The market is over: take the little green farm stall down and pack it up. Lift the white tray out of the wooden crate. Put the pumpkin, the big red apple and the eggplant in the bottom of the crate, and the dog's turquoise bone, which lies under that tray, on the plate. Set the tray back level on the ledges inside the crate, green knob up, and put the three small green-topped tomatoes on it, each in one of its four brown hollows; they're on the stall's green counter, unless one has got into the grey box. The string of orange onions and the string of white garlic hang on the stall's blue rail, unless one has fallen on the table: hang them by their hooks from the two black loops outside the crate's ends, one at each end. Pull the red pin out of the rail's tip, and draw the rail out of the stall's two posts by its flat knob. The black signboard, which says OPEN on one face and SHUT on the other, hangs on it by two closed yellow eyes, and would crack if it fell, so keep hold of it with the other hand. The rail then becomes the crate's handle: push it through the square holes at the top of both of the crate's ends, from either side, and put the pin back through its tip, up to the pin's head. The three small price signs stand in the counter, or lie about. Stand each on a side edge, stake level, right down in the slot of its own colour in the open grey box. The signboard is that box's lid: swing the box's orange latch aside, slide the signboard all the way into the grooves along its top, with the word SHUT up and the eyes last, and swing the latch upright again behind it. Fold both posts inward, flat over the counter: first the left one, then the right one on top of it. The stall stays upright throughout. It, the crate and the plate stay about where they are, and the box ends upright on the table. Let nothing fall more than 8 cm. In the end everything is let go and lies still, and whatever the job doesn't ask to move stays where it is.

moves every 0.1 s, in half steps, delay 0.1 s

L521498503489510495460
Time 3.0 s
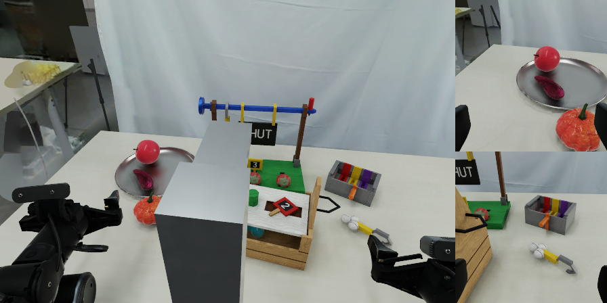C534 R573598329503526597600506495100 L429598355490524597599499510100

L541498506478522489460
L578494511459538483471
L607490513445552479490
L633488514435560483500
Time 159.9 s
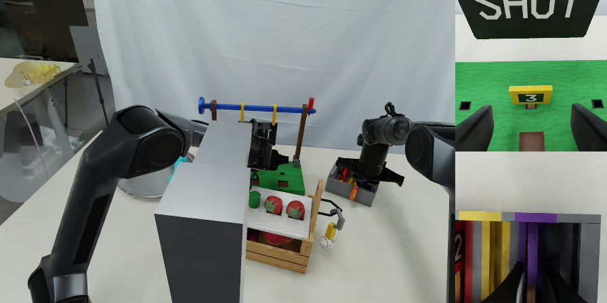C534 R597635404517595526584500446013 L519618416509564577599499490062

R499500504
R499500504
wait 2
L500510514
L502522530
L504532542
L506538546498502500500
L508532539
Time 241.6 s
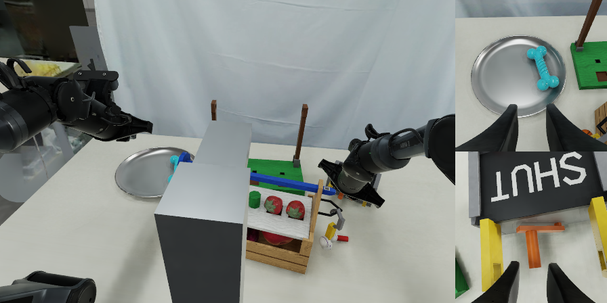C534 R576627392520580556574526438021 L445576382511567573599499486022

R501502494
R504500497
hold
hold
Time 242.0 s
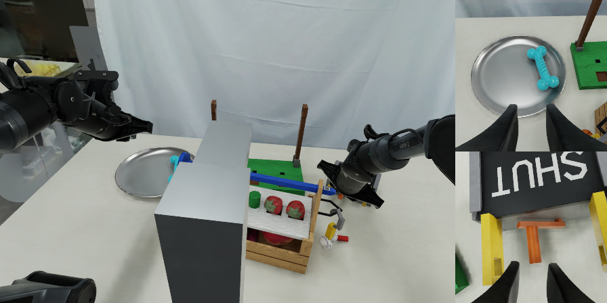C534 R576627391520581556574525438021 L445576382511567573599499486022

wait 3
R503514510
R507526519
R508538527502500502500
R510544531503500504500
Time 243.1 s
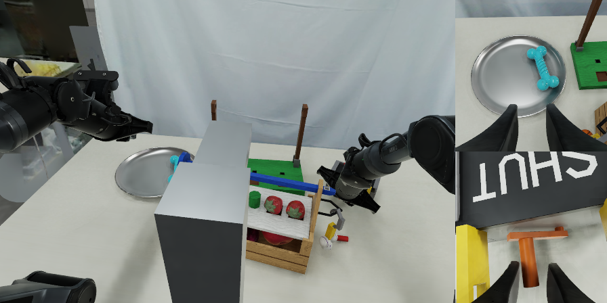C534 R578635395520581556573526436021 L445576382511567573599499486022

R518492496492498485500
R519490493490500483500
R521488491489502481500
R525488488489502481500
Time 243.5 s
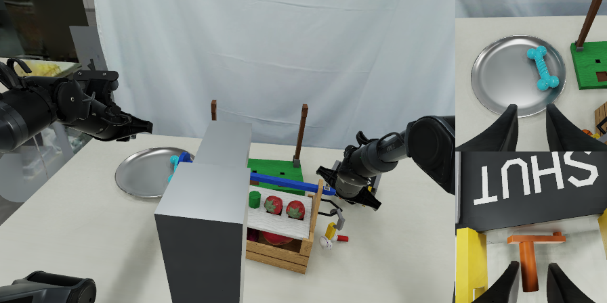C534 R579634395524581553576519437020 L445576382511567573599499486022

R526492486487502482500
R528496486487504480500
R530498486487504480500
R528500486487504482500
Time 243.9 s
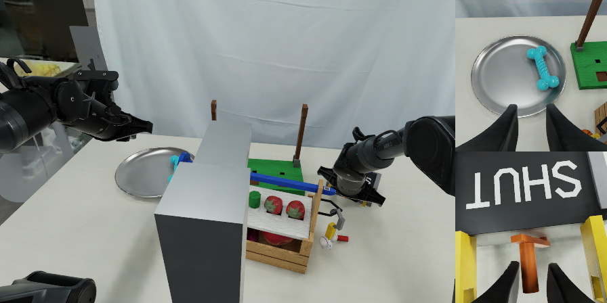C534 R582632393532581549577508437020 L445576382511567573599499486022

R521504489490502487500
R513506494495500493500
R506506499
R504508499
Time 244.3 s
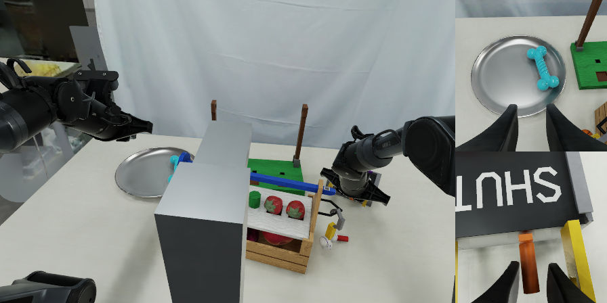C534 R585631392538581546576501435020 L445576382511567573599499486022

R504508499
R504508499
R504506499
R504506499
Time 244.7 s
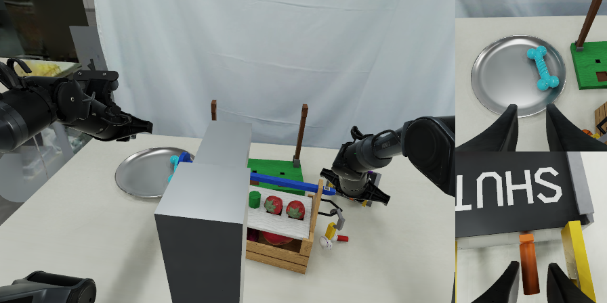C534 R585631392538581546577500436020 L445576382511567573599499486022

R504504499
R504502499
R504502497
hold
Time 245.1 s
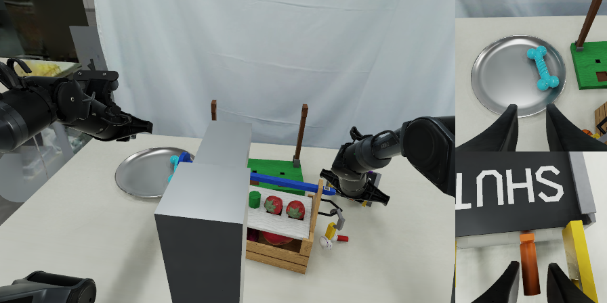C534 R585632392538581545577500436020 L445576382511567573599499486022

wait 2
R497490496
R491480493
R482464484
R474448473
R472452472501504504500
R472464476499504508500
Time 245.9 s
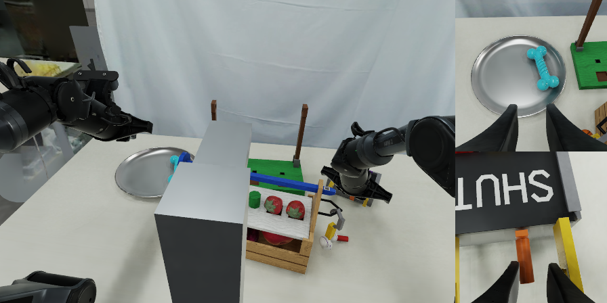C534 R584626389540581544575499434020 L445576382511567573599499486022

R474478473498514516500
R478484471499522522500
R477488463499534533500
R474490459498542541500
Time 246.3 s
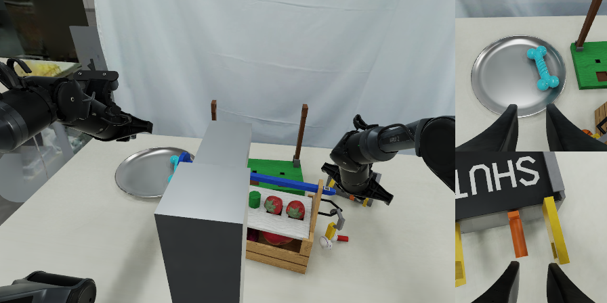C534 R582624384537584539569503427020 L445576382511567573599499486022

R473492453493556551510
R473494449490564560510
R470498446485570563505
R468502444482570561500
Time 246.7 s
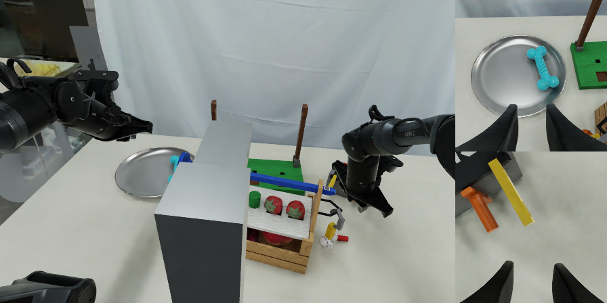C534 R579625375524595522538512408029 L445576382511567573599499486022

R467504450481562553500
R466504456482556547500
R469504468487544536500
R473506478489534526500
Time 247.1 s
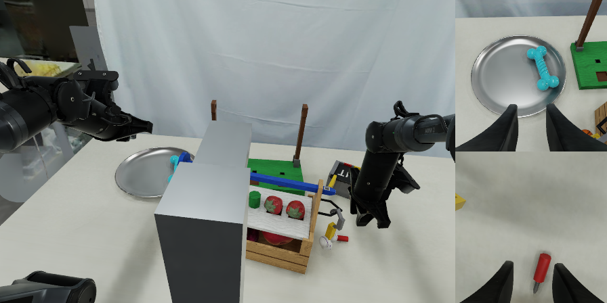C534 R575627365500600504498504400029 L445576382511567573599499486022

R476518489494520515500
R479530495497508508500
R484524500
R489512506
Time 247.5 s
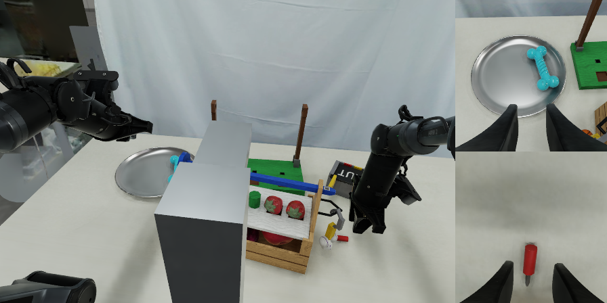C534 R573630362495600500490499400029 L445576382511567573599499486022

R489502510506502503500
R489500510506502503500
R489500510
R489498510
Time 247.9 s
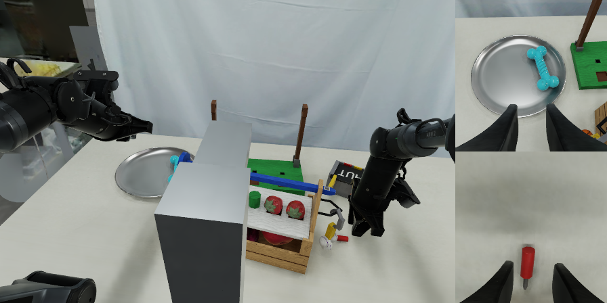C534 R573631362494600500489499401029 L445576382511567573599499486022

R491498507
R495498505
R496498503
hold
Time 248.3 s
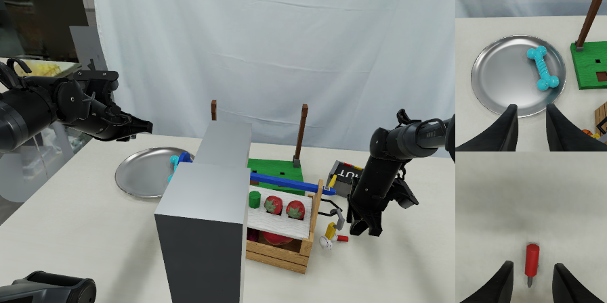C534 R573631363493600501489501401029 L445576382511567573599499486022

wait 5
R498518498
R496536499
R494552501500502500500
R494562499498504500500
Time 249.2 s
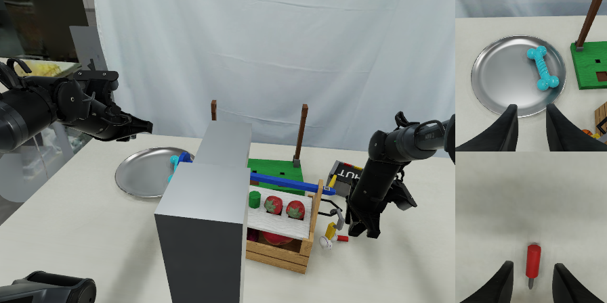C534 R572633363493600503489502401029 L445576382511567573599499486022

R496556499
R496546499
R498530500
R498518500
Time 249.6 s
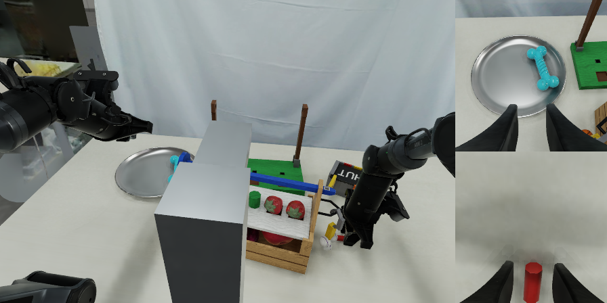C534 R571642363493600503488502401029 L445576382511567573599499486022

R500510500
R500508498
R500508498
R500508498
R500508498498502500470
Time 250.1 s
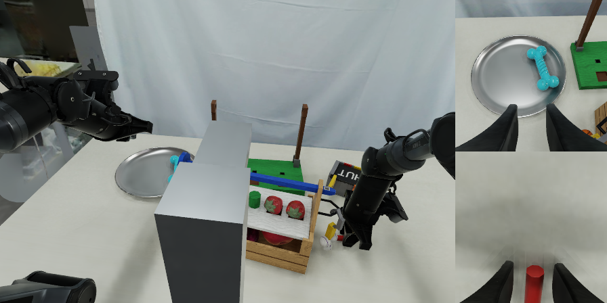C534 R571642363493600503487502401029 L445576382511567573599499486022

R500508498498502500470
R499504496498502500485
R499504494496502501488
R499506494496500501488
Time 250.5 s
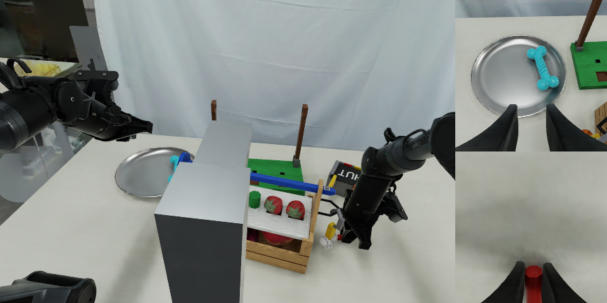C534 R571642364493600504487503401013 L445576382511567573599499486022

R499504494496500501488
R501490496
R504474497
R504476497
R502480500
R502484502
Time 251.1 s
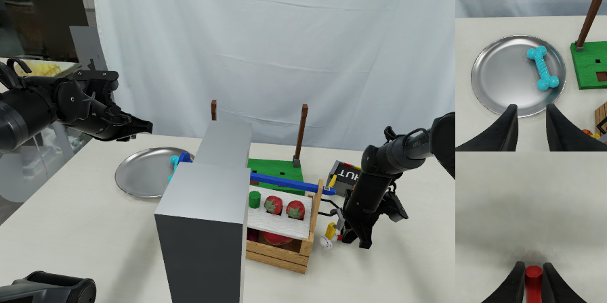C534 R571641363493600501487500401013 L445576382511567573599499486022

R503484504
R503484504
R503484504
R503488504
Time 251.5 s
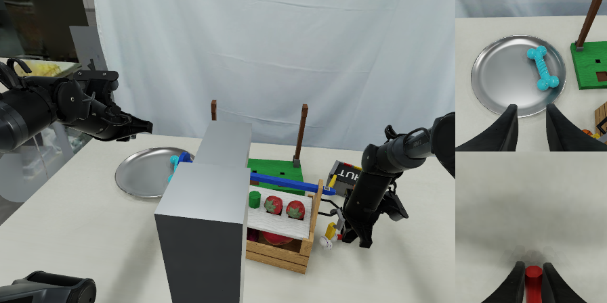C534 R571640363493600502487501401012 L445576382511567573599499486022

R502492502
R504496499
R504500499
hold
